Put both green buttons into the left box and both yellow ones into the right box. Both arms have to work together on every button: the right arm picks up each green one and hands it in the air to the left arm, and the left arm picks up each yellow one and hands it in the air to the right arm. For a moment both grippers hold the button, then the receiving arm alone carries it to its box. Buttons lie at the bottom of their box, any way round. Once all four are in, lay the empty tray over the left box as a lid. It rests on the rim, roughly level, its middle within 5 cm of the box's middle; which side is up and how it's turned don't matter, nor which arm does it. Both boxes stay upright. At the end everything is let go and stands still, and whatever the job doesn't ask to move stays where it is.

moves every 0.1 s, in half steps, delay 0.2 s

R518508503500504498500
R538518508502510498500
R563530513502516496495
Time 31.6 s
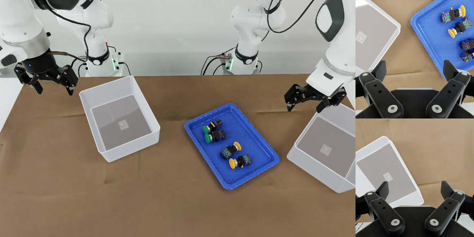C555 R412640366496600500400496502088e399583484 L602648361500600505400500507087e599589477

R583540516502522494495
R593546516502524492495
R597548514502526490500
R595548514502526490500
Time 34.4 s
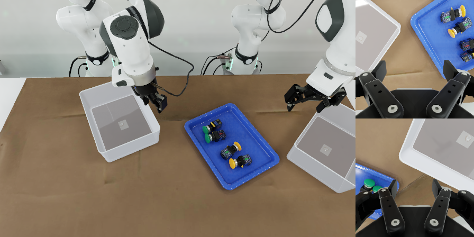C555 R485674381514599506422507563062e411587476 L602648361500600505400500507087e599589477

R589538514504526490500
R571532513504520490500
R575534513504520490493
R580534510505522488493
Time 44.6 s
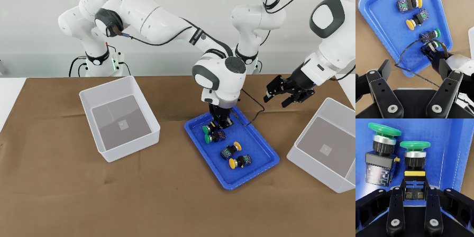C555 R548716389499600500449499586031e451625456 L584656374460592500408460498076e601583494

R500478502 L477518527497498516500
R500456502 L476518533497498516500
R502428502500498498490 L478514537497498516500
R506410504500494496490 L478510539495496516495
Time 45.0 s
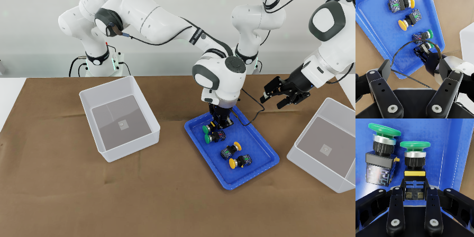C555 R547714389498600500449499586031e450623457 L580659374453588500412453496076e601583494

R510416504500494494490 L484504539495496512495
R514434507497482486490 L482504541495496512495
R520456509493470478490 L480504543495496514500
R519470513491460472490 L476506545495496516500
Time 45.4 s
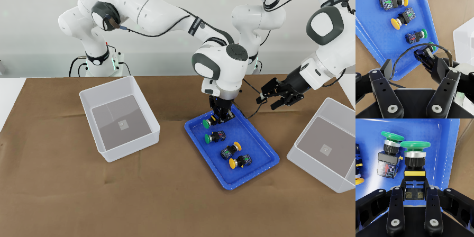C555 R547703389499600498448501585031e448619458 L578660376447585499415447495072e601583495

R515476517491458468490 L476510545495496516500
R507474518491456468490 L476510547495496516500
R505468520490456465490 L474510547495496516500
R507464520490456465490 L476508547495496516500
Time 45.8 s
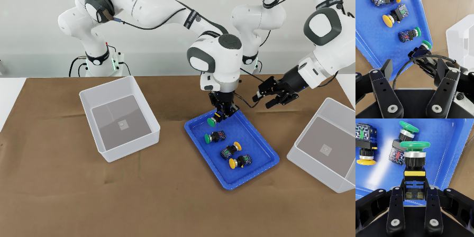C555 R550697390513599493432514572031e442611460 L574662379440580497420440493071e602583498

R509464520490456465490 L476508545495496516500
R509462518488456465490 L478506543495496514495
R511462517488456465490 L480506541495498512495
R513462515486456465490 L484504539496498510495
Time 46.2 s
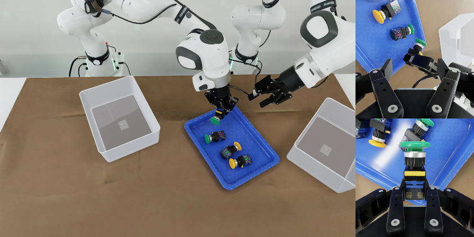C555 R551693392528596492422528556031e436604462 L571663381435576495425435492071e602582500

R513460513486456465490 L486504535496498510500
R516458511486458465490 L488502534496498508500
R516456509486458465490 L491500532496498506500
R516454507486460465490 L493498528
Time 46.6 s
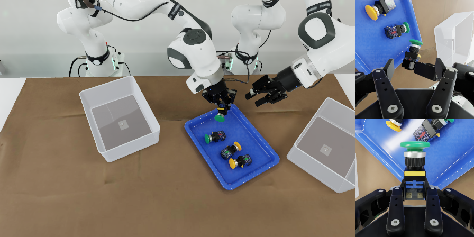C555 R553688395545589495416545532031e428600462 L568664383431572495429430492066e602582502

R516454505485462467490 L495498526
R514460501489472473490 L497496524
R514462499491476476490 L497498524
R516462497493480476490 L497498524
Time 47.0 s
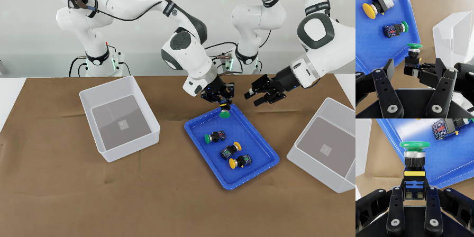C555 R553684397557582500418557511031e423599460 L568665384430571494429430492066e602582503

R520462495493478474490 L497498524
R521466489493482476490 L497498518
R523466485495484476490 L500498510
R525468483495484474490
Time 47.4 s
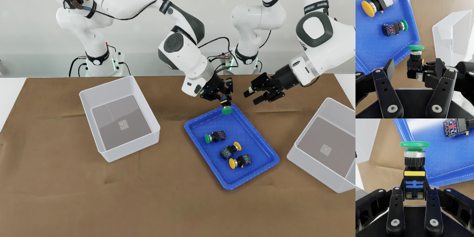C555 R553681399562579504421562499031e420598459 L567664386430571493430429493066e602582505

R527472483497490476490
R525476479501496480490 L500502494
R523480477503500484490 L500502494
R525478477503502484490 L500502494
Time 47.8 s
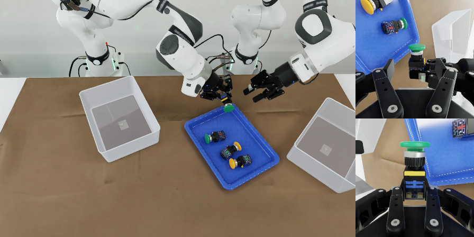C555 R553680400565576507425565492031e418598458 L567664388430571492430429493066e602581507

R525476479503502484490 L500502494
R525476477503502484490 L500502494
R521480479503502488490 L500502494
R517486481502500490490 L500502494
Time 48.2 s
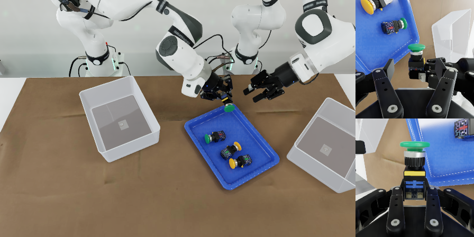C555 R554679400567574507426567492031e417599457 L567664388430571492430429493066e602581507

R513490487502500494490 L500502494
R510494494 L500502494
R506498500 L500502494
R502498504 L500500494
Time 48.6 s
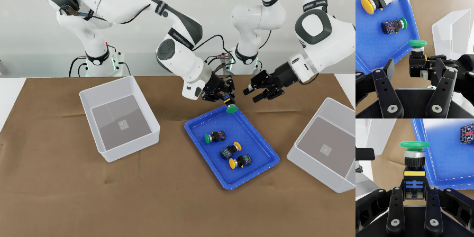C555 R556677397570571507429570493031e417600455 L567664388430571492430429493066e602582507

R500500506 L500498494
R498500506 L500498496
R498502504
R496502504
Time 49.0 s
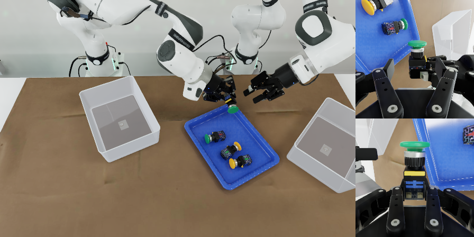C555 R556677397571571507430571494031e417601454 L568664387430571493430429493066e602582506

R496502502
R496502502
R494502500
R494502500
R494502500
R494502500
R494500500
R496498502
R496498502
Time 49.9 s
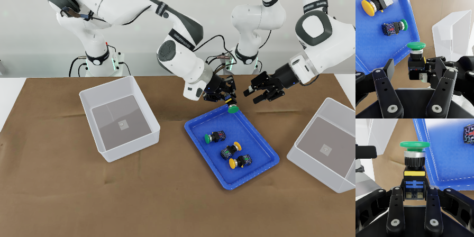C555 R557677397570571508430571493031e417601454 L568664386430571492430429493066e602582506

R496498502
R496498502
R496500502
R496502502
R498504502
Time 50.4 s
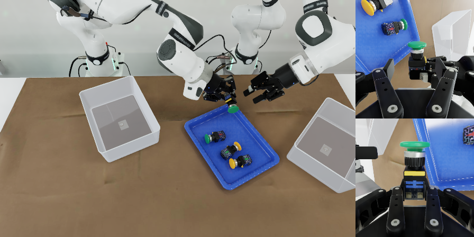C555 R556677397570571507429570493031e417601454 L567664387430571493430429493066e602582506

R498504502
R498504502
hold
hold
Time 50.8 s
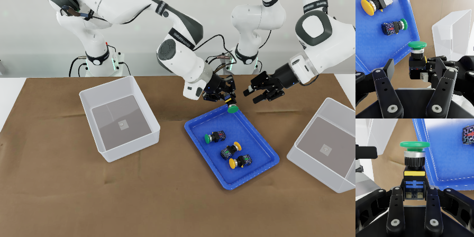C555 R556677397570571507429570493031e417601454 L567664387430571493430429493066e602582506

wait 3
L486514501
L472528501
L454546498
L446560496
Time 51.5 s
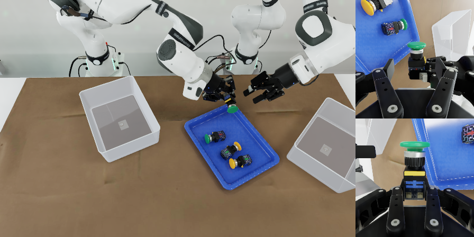C555 R556677398570571507429570493031e417601454 L567664387429570493430429493066e602582506

L448564494
L456560494502498498500
L466550494
L480536493
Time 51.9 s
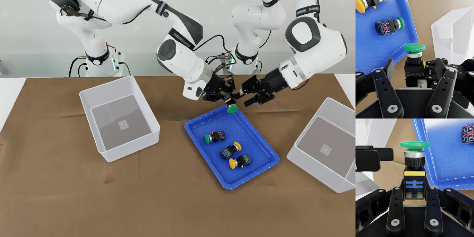C555 R556677398570571507429570493031e417601454 L559671387429570494431428493066e601582504

L484530493
L484526493
L482526495
L482528495
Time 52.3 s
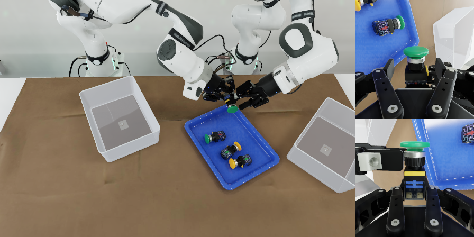C555 R556677398570571507429570493031e417601455 L556674386428570495431428492066e600582501

L482530495
L482530495
L486528495
L490522496
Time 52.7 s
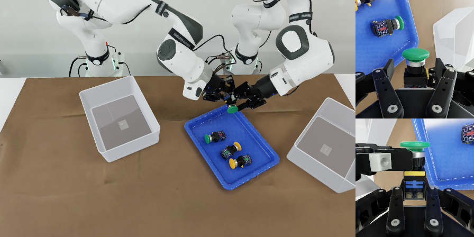C555 R556677397570571507429570493031e417601455 L554676386428570495431428492066e600582500

L494518496
L496516498
L496514498
L496514498498498498460
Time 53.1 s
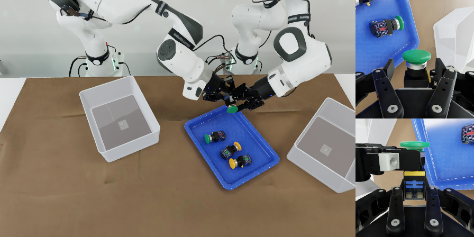C555 R556677397570571507429570493031e417601455 L553677386428570495431428492066e600582499

L496512498498498498460
L496510500498498498460
L498506500498498498460
L502504500500500498464
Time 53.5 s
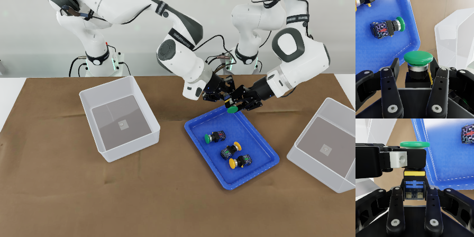C555 R556678397570571507429570493032e417600455 L553679386429570493430429492036e600582499

R504492500 L508504500500500498469
R504492500 L510504500500500498469
R504492500 L510504500500500498469
R504492500 L510504500
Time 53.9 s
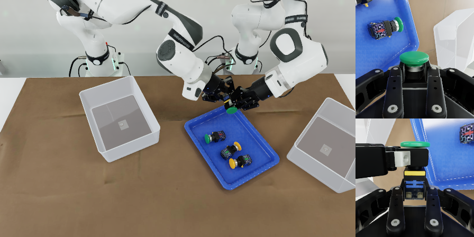C555 R556678397570572507429570493032e417600454 L552679386429570493431428492031e599582499

R504492500 L510504500
R504492500 L510504500
R504492500 L510504500
R504492500 L510504500
R504492500 L510504500
R504492500 L510504500
R504492500 L510504500
R504492500 L510504500
R504492500 L508504500
R504494500 L508506500
R504494500 L508506500
R502496502 L508508502
R502496502 L508508502
R502498502500500500533 L508508502
R502498502500500500533 L506510502
R502498502500500500533 L506510502
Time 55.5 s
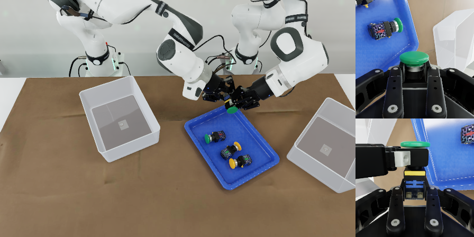C555 R556677397570571507429570493032e417600455 L552678385429570493431428492031e600582500

R496506502500500500523 L504508504
R490522498502502502510
R486532495
R488532495 L498494500
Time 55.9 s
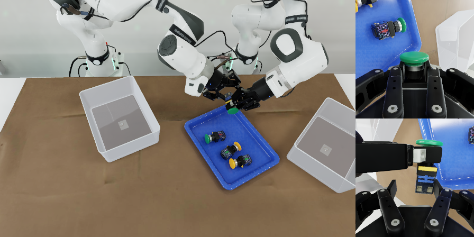C555 R558673398571570507430571492064e417600455 L553680386429570492430429492031e600582500

R490530498 L496492498
R494522500 L496490498
R500514500 L496490498
R504506498 L496490498
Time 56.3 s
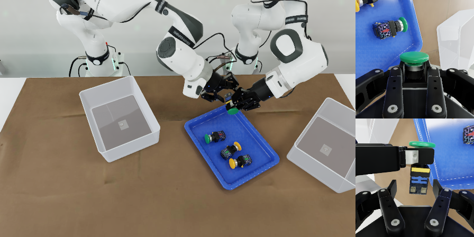C555 R556676398569572507429570493064e417600455 L553680386430571493430429492031e600582499

R506500498 L496490498
R490484496 L514478501
R476468493 L534468502
R458460490500502500500 L564466499502498494490
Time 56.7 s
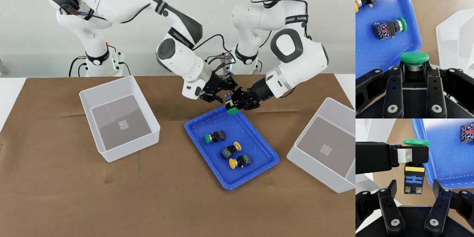C555 R555677398569572507429570494064e416600455 L553679386430571493430429493031e600582499

R446456490500504502500 L586468498502498490490
R434458493500504506500 L598470498503496486490
R444468503500502508500 L572476501503496488490
R452482506501508512500 L570482499505494486490
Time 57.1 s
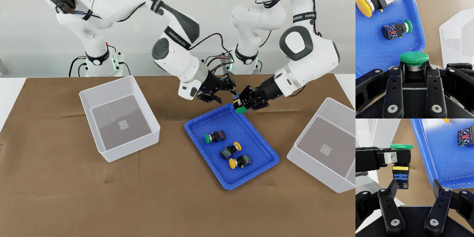C555 R551672394571570506430572499064e414598456 L564676384433574494426433494031e601582500

R462494506505514512500 L572488499505496484490
R466504504509520514500 L584490496505496482490
R470504503507518514500 L572490495505496486490
R472506497507522514500 L574492493505494486490
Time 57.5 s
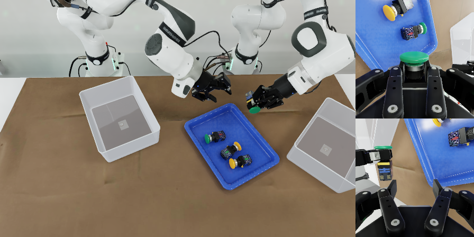C555 R547671393570571504429570504064e412596459 L574675384438579494422438494031e602582500

R474506495507524514500 L578496492505494484490
R474508493509528516500 L587498488505496482490
R476506493505522514500 L571500487505496486490
R476506491505522516500 L575500485507496486490
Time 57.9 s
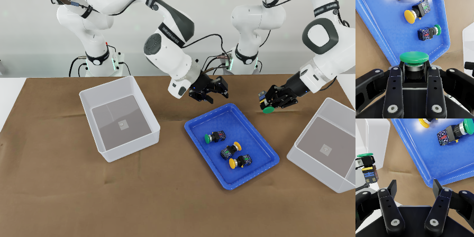C555 R544673391567574502427566519064e413595461 L588674383447584494416446494031e603582500

R475508487505524516500 L579504484507496484490
R473510485505528518500 L589504482507496482490
R475506487501522516500 L573504481507496486490
R475506487501522516500 L575502481505496486490
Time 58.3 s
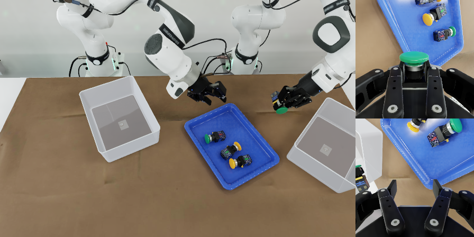C555 R542676389564577500428561533064e414595462 L600674382454589495412454493031e604583499

R475506485503524516500 L579504482505496484490
R473508483505526518500 L589504482505496482490
R477504487501522516500 L573502483505496486490
R479502487503522516500 L575502483505496486490
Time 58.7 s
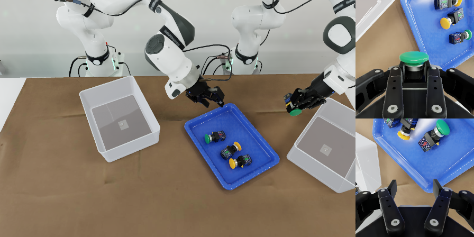C555 R540679387561579497429556544064e415594462 L611674380461592496408461492031e605583496

R477502485503522516500 L579502482505498484490
R475502481505526518500 L589502482505498482490
R479498485503520516500 L573502483505498486490
R481496485505518514500 L575502481505498484490
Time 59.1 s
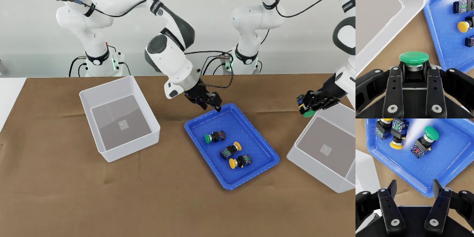C555 R538682385556583494433550555064e417595463 L623674379469595497405469491031e606584493

R481496485505518514500 L581504482505500484490
R479498483507520516500 L591504480503500482490
R483496485503516514500 L575502483503500486490
R487494487503514514500 L579504484503500486490
